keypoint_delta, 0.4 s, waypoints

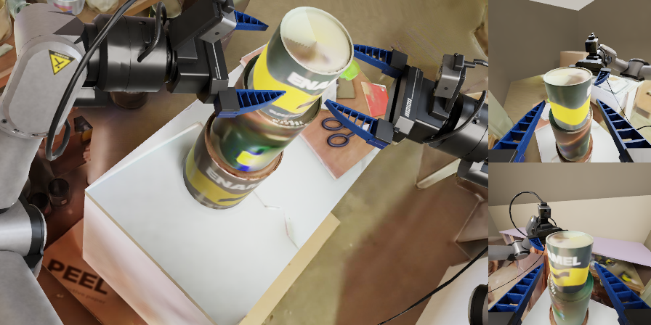R 309 486 361, -94 8 32, 32 0 95, 101. L 193 485 364, 97 8 22, 22 0 -98, 101. Camera 938, 29 88 38, 95 -31 0

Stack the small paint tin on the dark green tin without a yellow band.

R521497497500498490498498500 L479496498501499493501497502
